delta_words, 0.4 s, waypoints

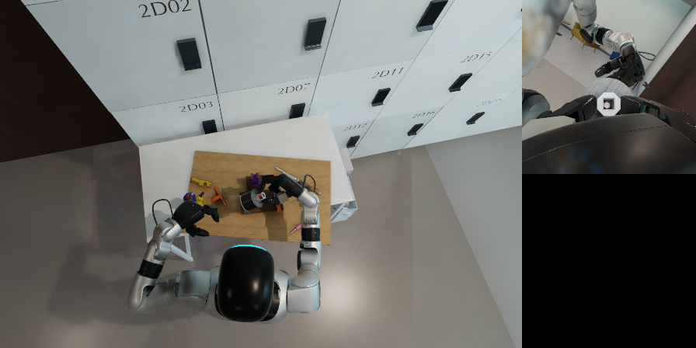R 13 962 300, -87 8 -48, -45 -49 74, 21, tips -27 71 135, -26 98 126, -55 42 57. L -144 1006 211, 65 68 -34, 60 -20 77, 38, tips 28 58 129, 33 106 128, 56 43 50. Camera 1181, 1 93 36, 100 -1 0

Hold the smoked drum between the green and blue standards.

R right 7 down 3 near 3 tipnear 2 cw 2 tipleft 5 close 21t500500500i500500500 L right 40 up 10 near 7 tipaway 9 cw 17 tipleft 5 open 19t501496500i501504500
